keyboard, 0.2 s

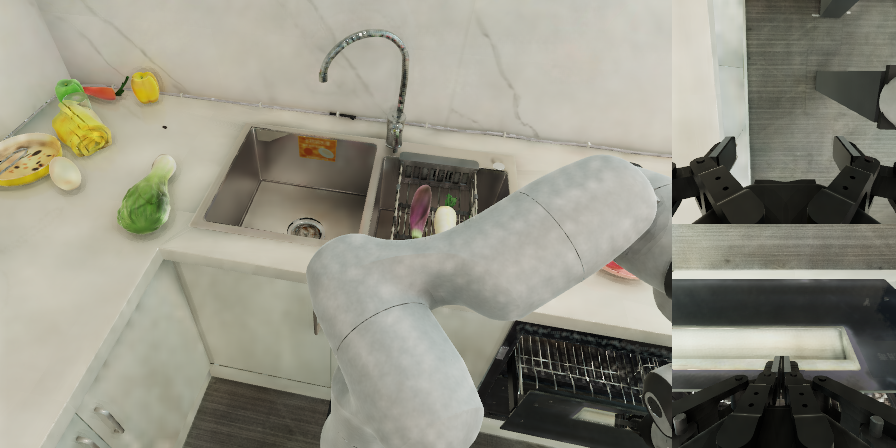R 614 970 348, 10 87 49, -98 -1 20, 1. L -370 464 -181, 2 100 1, 98 -1 -18, 85. Camera 1006, 1 73 68, 100 -1 0

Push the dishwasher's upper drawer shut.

R> d6 f1 w27 i3 l1 x1
